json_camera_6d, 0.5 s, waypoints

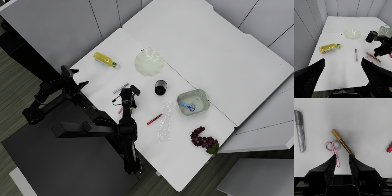R -125 38 1367, -1 29 96, 75 63 -19, 34. L -409 -133 1228, 64 -36 68, 65 72 -24, 100. Camera 1392, 1 -29 -96
{"right": {"position": [-0.125, 0.038, 1.367], "rotation": [0.661, -0.716, 0.227, 0.751, 0.634, -0.186], "gripper": 0.034}, "left": {"position": [-0.409, -0.133, 1.228], "rotation": [0.397, -0.600, -0.695, 0.655, 0.716, -0.243], "gripper": 0.100}}

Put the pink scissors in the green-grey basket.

{"right": {"position": [-0.166, 0.049, 1.382], "rotation": [0.548, -0.791, 0.272, 0.837, 0.521, -0.171], "gripper": 0.035}, "left": {"position": [-0.409, -0.133, 1.228], "rotation": [0.397, -0.600, -0.695, 0.655, 0.716, -0.244], "gripper": 0.100}}
